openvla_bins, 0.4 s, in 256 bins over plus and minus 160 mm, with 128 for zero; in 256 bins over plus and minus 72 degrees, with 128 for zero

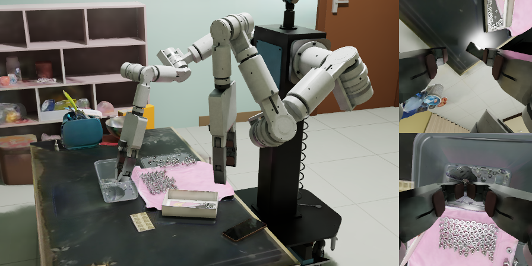R -324 198 1922, -25 96 8, -42 -19 89, 14. L 83 123 1488, 5 92 39, 36 -38 85, 102. Camera 887, 0 -94 -34

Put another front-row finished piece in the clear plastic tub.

127 138 131 128 128 128 35 128 128 128 128 128 128 255
